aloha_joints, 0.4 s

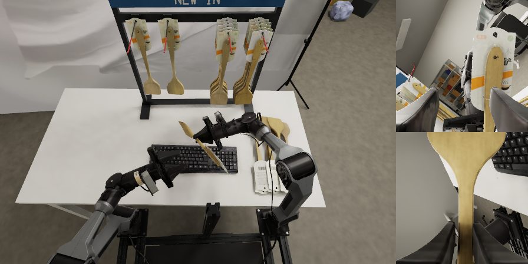R joints 12 103 -70 74 66 6, 287 23 236, -9 90 -42, -40 -42 -82, 15. L joints -14 45 -18 65 -67 -4, 139 80 355, 31 -92 21, -50 -35 -79, 50. Camera -146 24 1016, 51 0 -86, 0 -100 0
[-0.240, 0.793, -0.311, 1.130, -1.175, -0.072, 0.50, 0.211, 1.800, -1.224, 1.293, 1.148, 0.104, 0.15]

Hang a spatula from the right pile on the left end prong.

[-0.240, 0.793, -0.311, 1.130, -1.175, -0.072, 0.50, 0.295, 1.868, -1.316, 1.362, 1.131, 0.215, 0.00]
